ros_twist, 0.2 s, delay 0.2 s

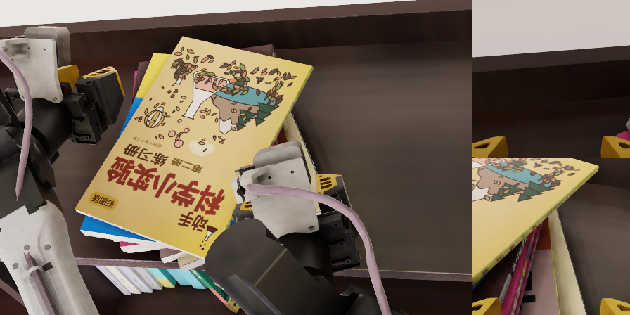R 376 208 448, 90 27 -34, 29 -96 1, 49. L 528 475 454, 93 -11 -35, -11 -99 1, 46. Camera 3 -4 1115, 50 33 -80, 17 -94 -29

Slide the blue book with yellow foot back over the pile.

right_twist: {linear: {x: 0.000, y: 0.000, z: 0.000}, angular: {x: 0.00, y: 0.00, z: 0.00}}
right_gripper: {position: 0.050}
left_twist: {linear: {x: -0.001, y: 0.002, z: -0.002}, angular: {x: 0.01, y: 0.01, z: -0.03}}
left_gripper: {position: 0.047}
